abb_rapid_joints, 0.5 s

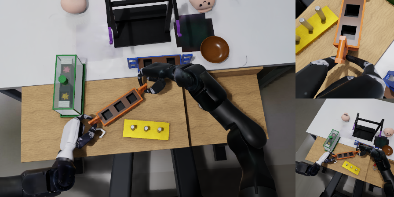R joints -57 -15 43 30 -9 7 46, 482 17 64, -42 40 -82, 75 65 -6, 7, tips -3 100 166, -3 128 181, -15 93 120, -33 96 122, -55 97 120. L joints -48 61 -98 -33 -49 13 72, 380 186 68, 28 -76 -58, 95 30 7, 9, tips 0 115 157, 0 149 166, 8 104 106, 27 105 107, 46 109 109. Camera 223 20 1014, 23 -2 -97, -7 -100 0
T_ROB_R: MoveAbsJ [-57.4,-15.1,42.7,30.0,-8.5,7.1,46.3], vmax, fine, tool0;
T_ROB_R: g_MoveTo 7.1;
T_ROB_R: Set_thumb [-3.0,99.6,166.1];
T_ROB_R: Set_index [-3.2,127.8,180.7];
T_ROB_R: Set_middle [-15.5,93.0,119.8];
T_ROB_R: Set_ring [-33.3,95.6,122.2];
T_ROB_R: Set_little [-54.7,96.6,119.5];
T_ROB_L: MoveAbsJ [-48.5,61.4,-98.1,-32.8,-49.2,12.6,71.6], vmax, fine, tool0;
T_ROB_L: g_MoveTo 8.7;
T_ROB_L: Set_thumb [-0.1,115.4,156.6];
T_ROB_L: Set_index [0.1,149.1,165.9];
T_ROB_L: Set_middle [8.4,103.6,106.1];
T_ROB_L: Set_ring [27.1,104.8,106.8];
T_ROB_L: Set_little [45.7,109.1,109.4];

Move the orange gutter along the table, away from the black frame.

T_ROB_R: MoveAbsJ [-61.1,-13.1,44.7,40.3,-11.0,0.2,44.6], vmax, fine, tool0;
T_ROB_R: g_MoveTo 0.0;
T_ROB_L: MoveAbsJ [-45.9,57.7,-93.7,-27.3,-49.8,11.0,69.0], vmax, fine, tool0;
T_ROB_L: g_MoveTo 0.0;
T_ROB_L: Set_thumb [-0.1,114.7,156.9];
